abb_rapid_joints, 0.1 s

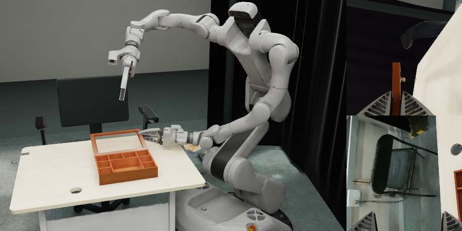R joints 101 -86 -155 -119 167 -19 -28, 580 -175 372, 58 54 -61, -27 -58 -77, 79. L joints 54 -6 59 -58 79 11 36, 386 -320 72, 72 -69 6, -8 -17 -98, 10. Base. Camera 1454 1182 847, -61 -71 -34, -76 65 0
T_ROB_R: MoveAbsJ [101.2,-85.9,-155.5,-118.7,166.9,-19.3,-28.5], vmax, fine, tool0;
T_ROB_R: g_MoveTo 78.7;
T_ROB_L: MoveAbsJ [53.6,-5.9,59.5,-57.6,79.0,11.0,36.0], vmax, fine, tool0;
T_ROB_L: g_MoveTo 9.9;
Set_base [0.0,0.0,0.0];

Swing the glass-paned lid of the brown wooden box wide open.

T_ROB_R: g_MoveTo 80.2;
T_ROB_L: MoveAbsJ [53.3,-6.2,59.8,-56.6,80.1,12.8,35.6], vmax, fine, tool0;
T_ROB_L: g_MoveTo 0.0;
Set_base [-0.1,-0.1,0.0];
